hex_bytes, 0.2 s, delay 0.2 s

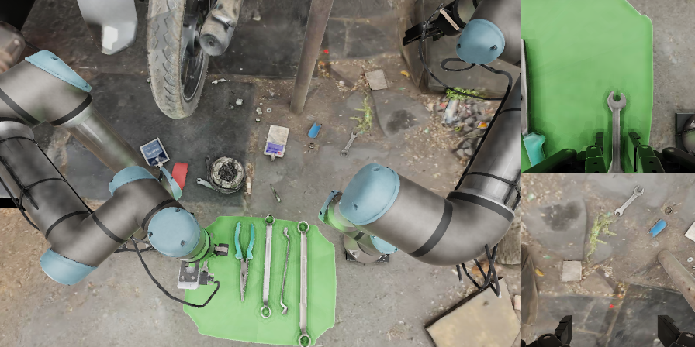R 458 591 640, -11 90 43, -97 -1 -22, 88. L -138 757 67, 0 100 -2, -100 0 5, 29. Camera 1049, 1 93 36, 100 -1 0

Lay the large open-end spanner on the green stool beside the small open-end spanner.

80080080080080080000080280777B800800800AD2
